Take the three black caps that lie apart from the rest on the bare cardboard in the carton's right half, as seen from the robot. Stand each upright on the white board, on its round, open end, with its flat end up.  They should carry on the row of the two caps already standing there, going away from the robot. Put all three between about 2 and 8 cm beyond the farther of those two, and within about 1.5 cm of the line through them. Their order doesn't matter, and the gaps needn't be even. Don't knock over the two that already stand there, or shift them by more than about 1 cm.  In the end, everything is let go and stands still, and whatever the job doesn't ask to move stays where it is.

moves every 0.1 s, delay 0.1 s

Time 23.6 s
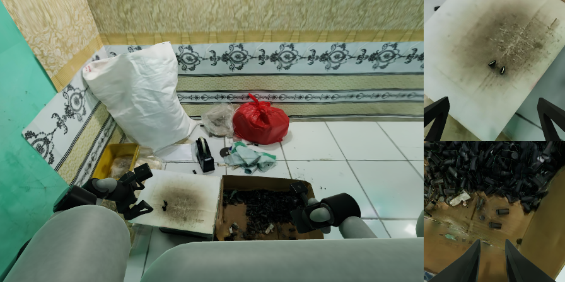C545 R566677326494596527595497532025e584604241 L442656338548584526548499412089e423593237

R504506505497482495500
R506506506497482494500
R505506505497482495500
R505506505497482496500
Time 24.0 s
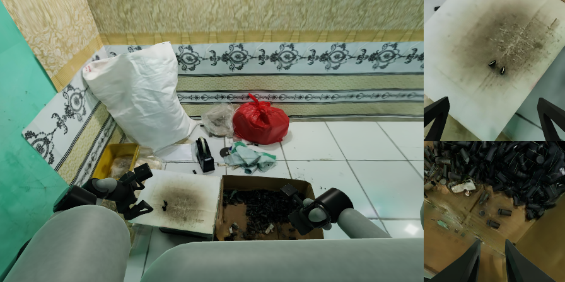C545 R565680327493598520582495556025e594597250 L442656338548584526548499412089e423593237

R506506506497482495500
R505506506497481496500
R505505507498481496500
R506505507498482496500
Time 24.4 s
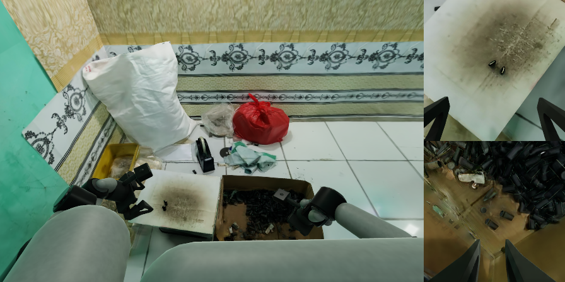C545 R565683327494599513564494577025e599589259 L442656338548584526548499412089e423593237

R504506505497482497500
R504507505497482497500
R504507506498481497500
R503507505498481498500
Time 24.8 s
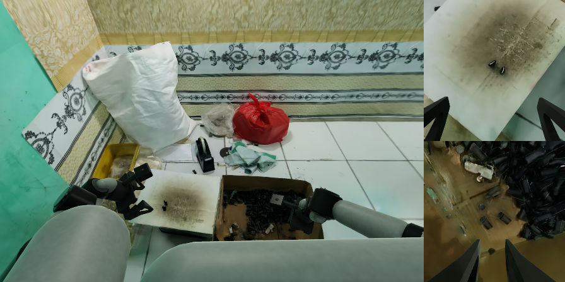C545 R566686328496600507541496591025e600584266 L442656338548584526548499412089e423593237

R501507504497482498500
R502508504498482498500
R499508505498481499500
R499509503498480499500
